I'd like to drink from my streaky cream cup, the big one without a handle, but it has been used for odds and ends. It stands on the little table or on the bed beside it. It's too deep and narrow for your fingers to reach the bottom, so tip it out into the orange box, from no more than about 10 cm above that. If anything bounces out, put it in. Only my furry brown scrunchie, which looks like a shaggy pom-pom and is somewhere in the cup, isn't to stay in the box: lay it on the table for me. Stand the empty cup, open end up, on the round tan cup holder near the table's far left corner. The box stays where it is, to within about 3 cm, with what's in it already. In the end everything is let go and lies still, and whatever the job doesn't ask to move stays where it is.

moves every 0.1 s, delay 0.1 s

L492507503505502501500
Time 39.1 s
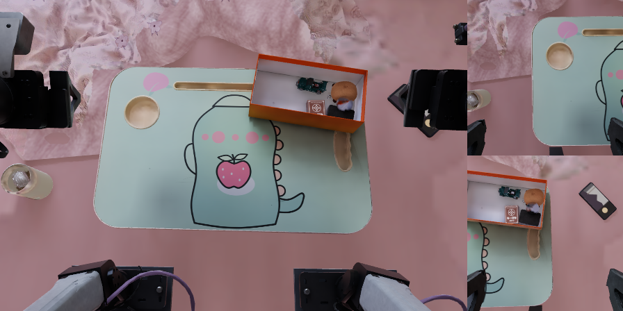C574 R568605301503588548600499495090 L431605302502589546600500497090

L484514506511505501500
L469529501517506502500
L460535499524508504500
L455539497527509505500
L453539499529510507500
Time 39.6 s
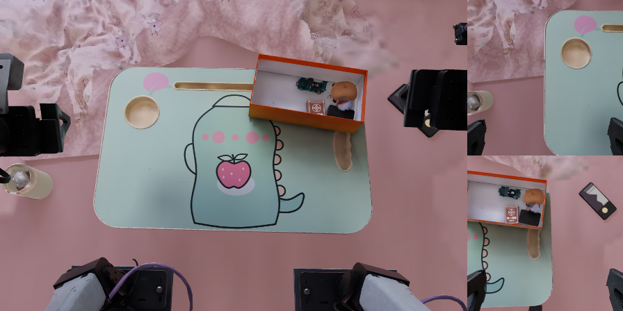C574 R568605301503588548600499495090 L419621297501585553600499500090

L451538501530511508500
L449538501531511510500
L448537500531510512500
L447538500530510513500
L448540498529509513500
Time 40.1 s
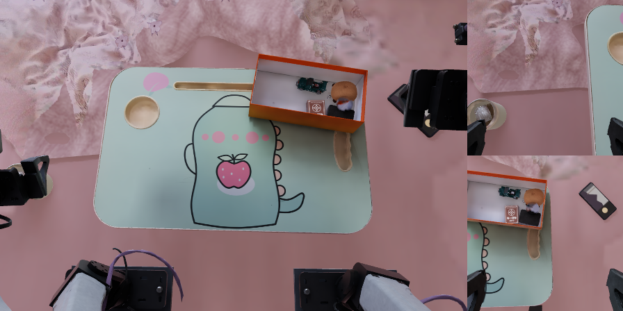C574 R568605301503588548600499495090 L397648289498569572600499503090

L447541496529508513500
L450541495527507512500
L452540494526506511500
L455537495524505510500
L453534495523504510500
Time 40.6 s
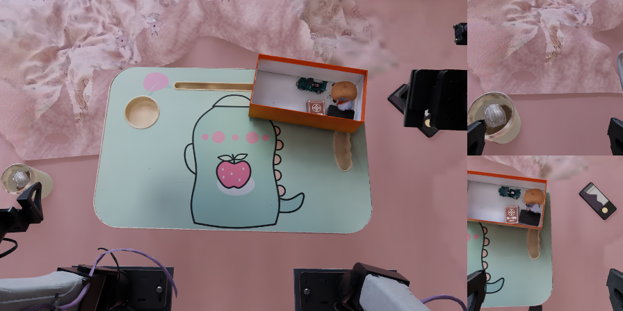C574 R568605301503588548600499495090 L380675283498551586600495505090

L453532497521503510500
L457533497519502508500
L468529500516502506500
L475526502513502503500
L487516504510502502500
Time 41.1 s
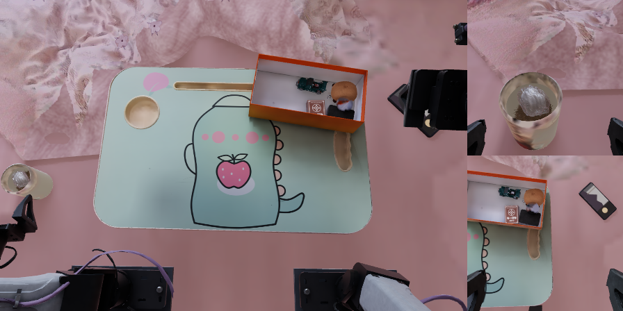C574 R568605301503588548600499495090 L363695280495535593600499505090

L495509505508502500500
L502501504506502498500
L503497504506502498500
L502496503505502498500
L503497502505502497500
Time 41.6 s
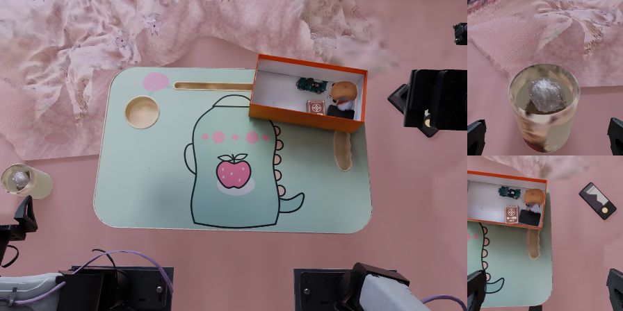C574 R568605301503588548600499495090 L360700281494532595600502505090

L504497502505502497500
L505498502505502496500
L506499502504501496500
L505499501502501497500
L503499501
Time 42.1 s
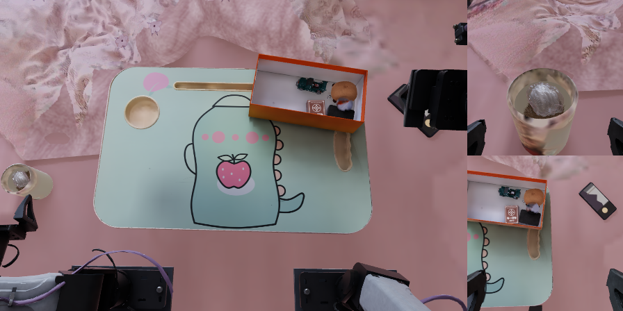C574 R568605301503588548600499495090 L360699282496529596600500504090

hold
hold
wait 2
L496508506
L492516513
L491526520
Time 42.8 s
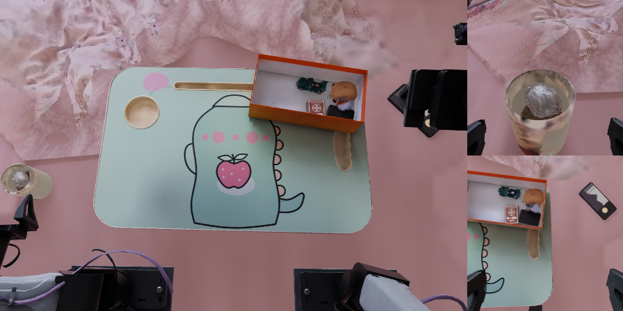C574 R568605301503588548600499495090 L360700283497528596600498504090

L493530525
L492528523
L489523520499497503500
L487519516498496504500
L488512511498496504500
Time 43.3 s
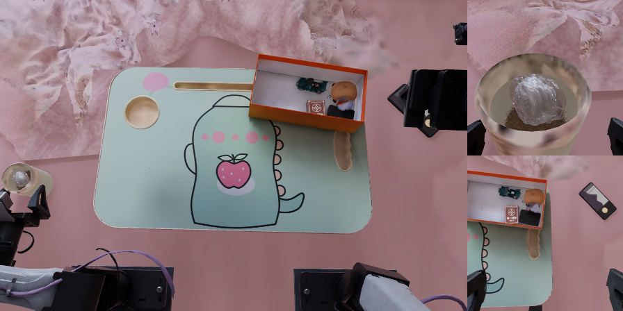C574 R568605301503588548600499495090 L361711291500527596600496501090

L489510509498496504500
L489509508498496504500
L491511508498497504500
L492511507498497503500
L492510507498497503500
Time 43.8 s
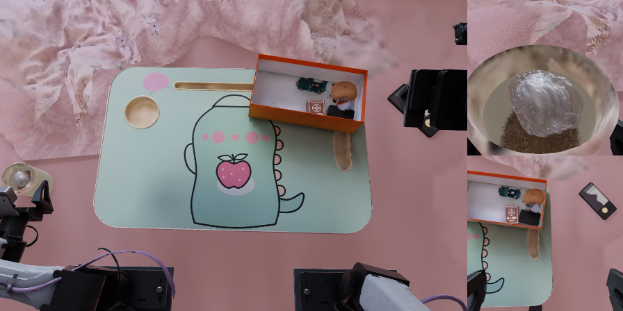C574 R568605301503588548600499495090 L360714294500527596600496502090

L492510506498497503500
L493510507498497503500
L493508505498497503500
L493506504498497504500
L493504502498497504500
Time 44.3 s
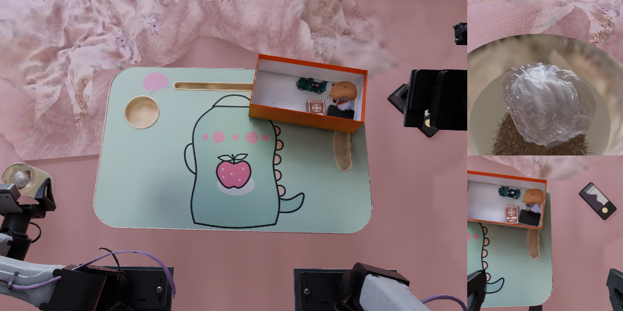C574 R568605301503588548600499495090 L360717296500527596600496501090

L493503501498497504500
L493504501498497503500
L494504501498497503500
L495503501498498503500
L497502501
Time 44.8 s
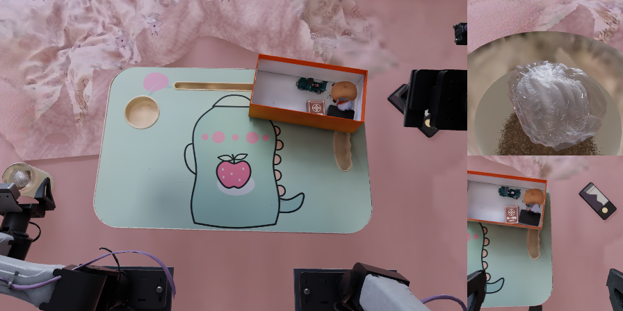C574 R568605301503588548600499495090 L359718297497528596600498503090

L498501500
hold
hold
hold
hold
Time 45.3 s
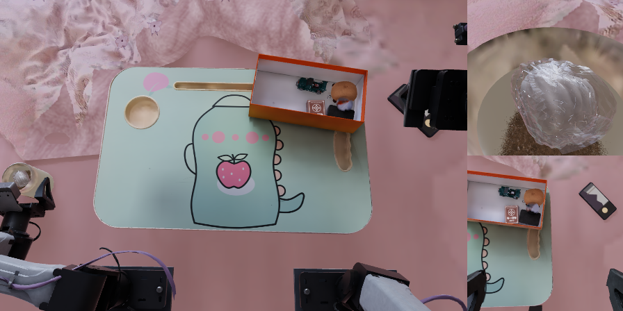C574 R568605301503588548600499495090 L358718297496529596600499504090

L500499500500500500460
L500499500500500500460
L500499500500500500460
L500499500500500500460
L500499500500500500460
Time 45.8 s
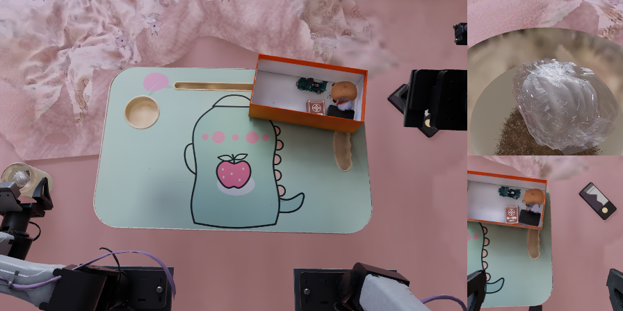C574 R568605301503588548600499495090 L358718297496528596600499504079

L501490500
L503481501
L510465502500502499490
L513449506500505498490
L519428513502509501490
L522412519504512504490
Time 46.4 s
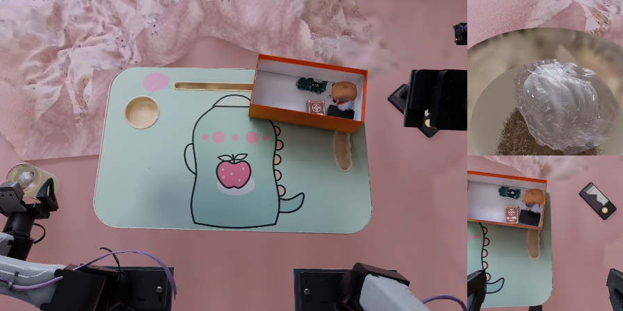C574 R568605301503588548600499495090 L365713296499533594600491505079

L533409522505515505490
L542413523506516504490
L552421524505517502490
L559426524505517500490
L562431525505517499490
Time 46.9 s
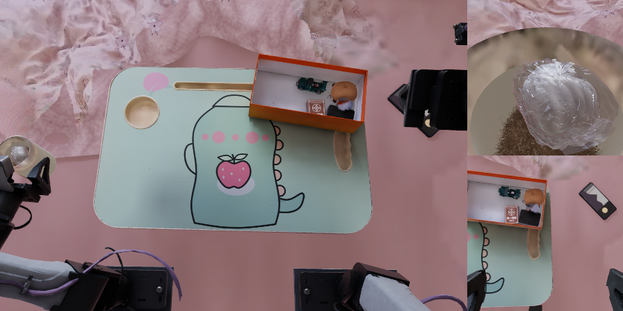C574 R568605301503588548600499495090 L379684304513534593599495488079

L563434526505516499490
L565440527504515499490
L566444528503514499490
L567449529504514503490
L566453529506513507490
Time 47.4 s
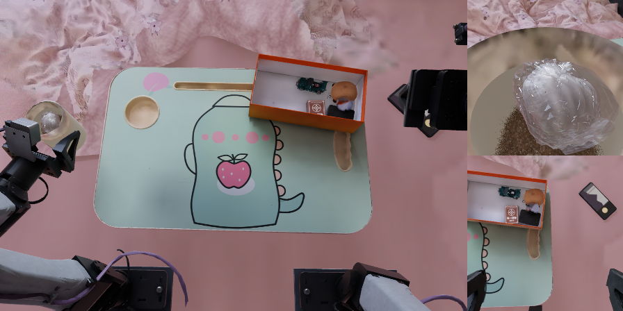C574 R568605301503588548600499495090 L410662316535533588593498463079

L566458530507512512490
L566460531508511515490
L566463532510511520490
L565464533511511523490
L563465536513511526490
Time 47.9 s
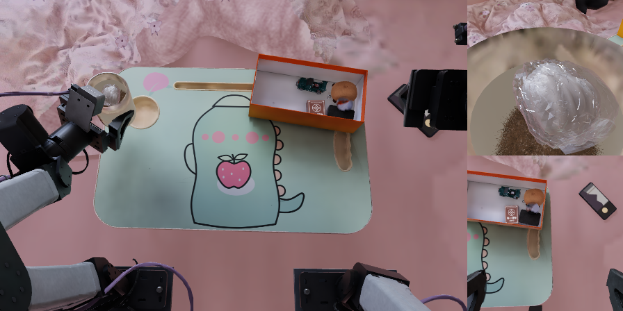C574 R568605301503588548600499495090 L440655325549539578582511444079

L562461541515511529490
L562459543517510531490
L564460544517510531490
L565466543515509530490
L566472543513508530490
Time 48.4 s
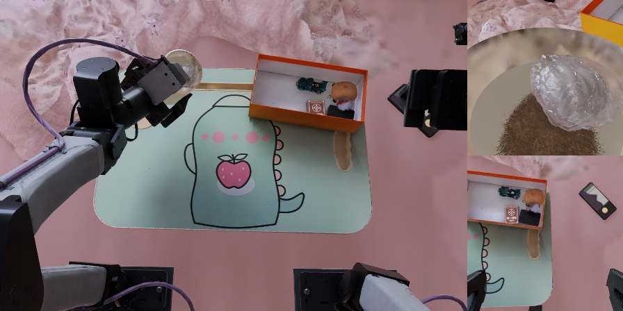C574 R568605301503588548600499495090 L471649336551551570557541429079

L563472541513507526490
L561468540514506522490
L547470535513504515490
L536473530513502509490
L518474522511500503490
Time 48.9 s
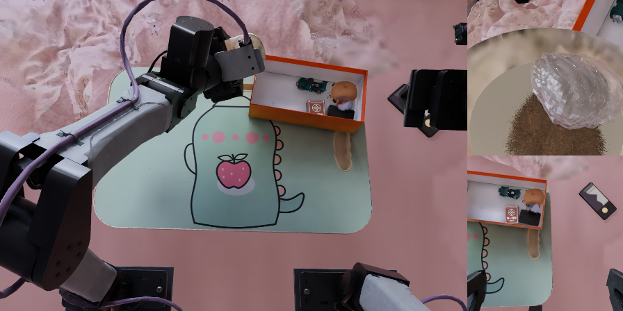C574 R568605301503588548600499495090 L499649346544562564529558424079

L507473518510498500490
L502467517511498497490
L504462518512498496490
L506461519512499495490
L506460519512499494490
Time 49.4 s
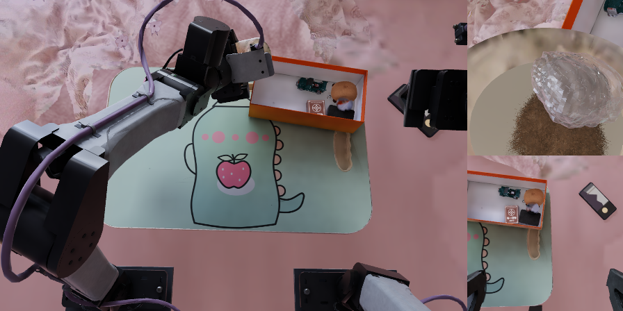C574 R568605301503588548600499495090 L501652347541566564524559423079

L506463517511499494490
L504471512509499495490
L502480507507499496490
L500485504505499497490
L500488503504499498490
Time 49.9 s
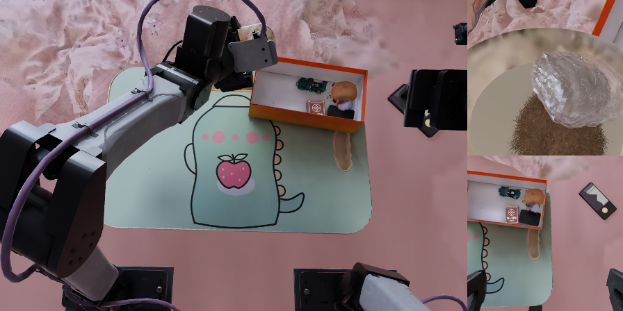C574 R568605301503588548600499495090 L503645351543559569527564428079

L499490501
L499492500
L499495499
L499498499
L499502499
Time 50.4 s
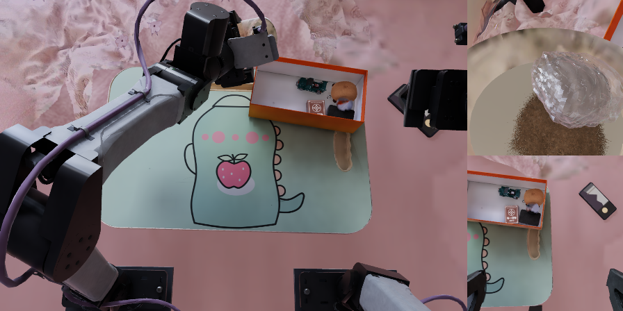C574 R568605301503588548600499495090 L503642352543556571528566431079

L499505498
L499505498
L499505498
L499505498
L499505498
L499505498
L499504498
L500503499
L500502500
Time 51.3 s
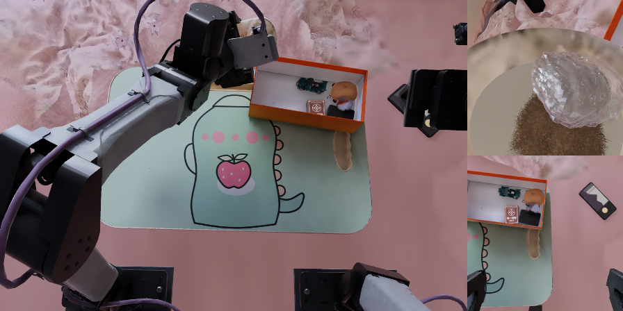C574 R568605301503588548600499495090 L502642351543556571528566430079

hold
L496506499500502512490
L492510499502503523490
L492511498503504534490
L494507501505505540490
L501505500506506542490
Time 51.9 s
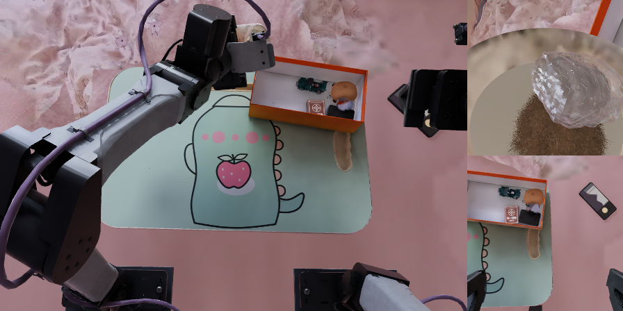C574 R568605301503588548600499495090 L499644351530563572511573432079

L503510500505505543490
L501519498502503545490
L499524496500500546490
L498519495500499545490
L498512494501498543490
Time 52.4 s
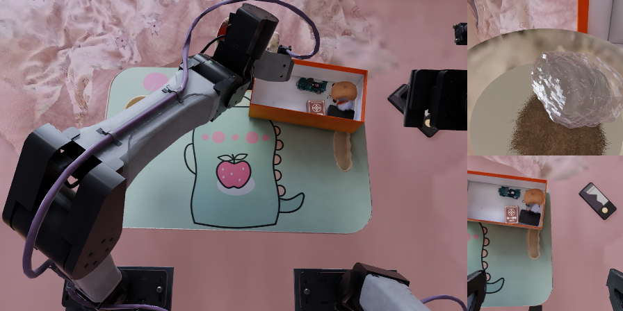C574 R568605301503588548600499495090 L504643350509565576477575439079

L496504496502497542490
L495501496502495541490
L493500497502494541490
L491502495502493542490
L491503493502492543490
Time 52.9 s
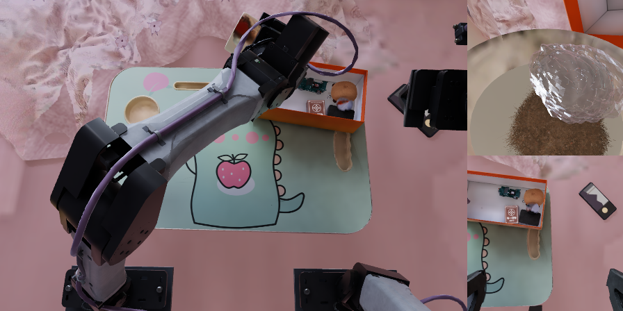C574 R568605301503588548600499495090 L508640350484558580450565443079

L491503492502492543490
L491503491502491544490
L491502490503491545490
L492501489503490544490
L494502488503490544490
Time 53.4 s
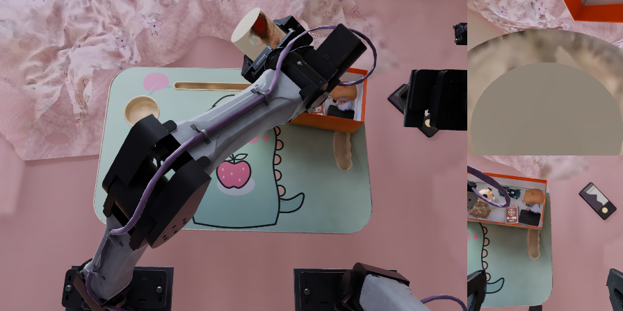C574 R568605301503588548600499495090 L511638349461543582434548443079

L496503489502492537490
L497504490502493531490
L493504491500495526490
L490503492500496522490
L488504491499497520490
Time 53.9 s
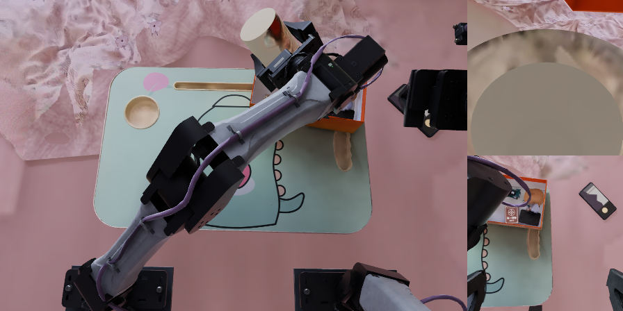C574 R568605301503588548600499495090 L514637349449530580428536441079

L489504492499497518490
L490505492498497518490
L490506492498497518490
L492505493499498516490
L493504494499498513490
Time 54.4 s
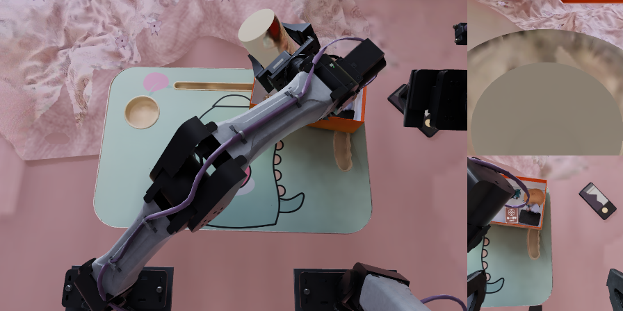C574 R568605301503588548600499495090 L513638348446527580427532440079

L494499495499499510490
L495499497499499508490
L497498499500499504490
L498498500
hold
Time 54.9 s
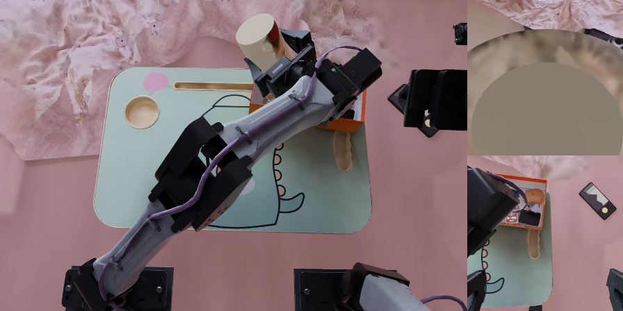C574 R568605301503588548600499495090 L511639347442521579425523438079

hold
hold
L500495500501500492490
L499491500501499486490
L492486499502498475490
L486481497503497466490
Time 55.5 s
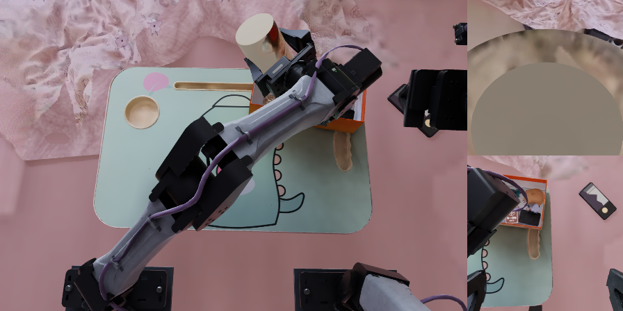C574 R568605301503588548600499495090 L511639347443523579427529438079

L477480495504497457490
L469478496506496451490
L465484497507495448490
L469491497508495446490
L476499497507497446490
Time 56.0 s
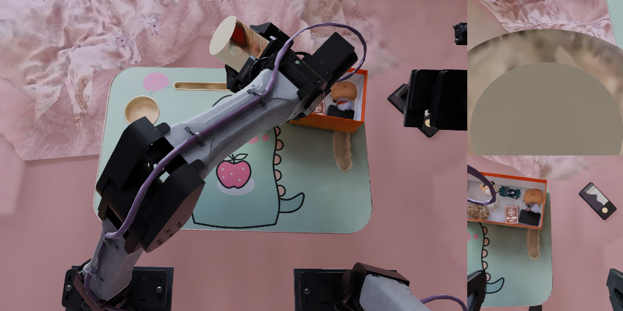C574 R568605301503588548600499495090 L498635343449541576448556435079

L481503497507498445490
L485502498508499444490
L486498500509499444490
L489495501510499443490
L492493502511500443490
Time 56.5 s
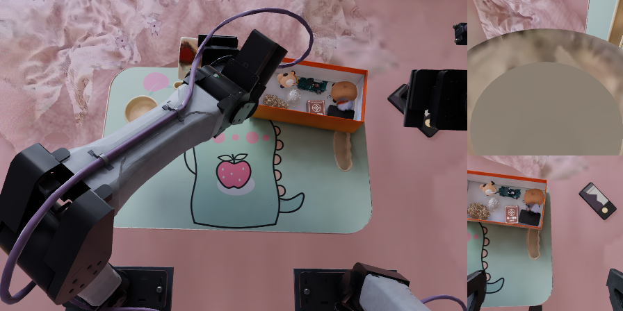C574 R568605301503588548600499495090 L481640339467560573490575435079

L494493502512501443490
L496491502513502443490
L497489503514502443490
L499485504516503443490
L500481505518504443490
